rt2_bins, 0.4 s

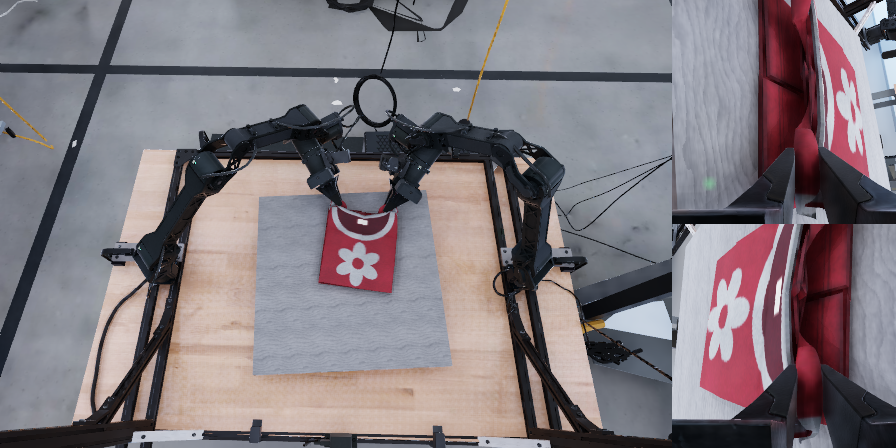R 152 -113 118, -60 53 -60, 70 -1 -71, 12. L 168 11 115, -73 -51 -45, -57 10 81, 12. Camera -296 7 1038, 40 1 -92, 2 -100 0

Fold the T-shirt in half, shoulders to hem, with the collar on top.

0 127 119 137 128 128 128 145 127 136 136 128 127 128 145
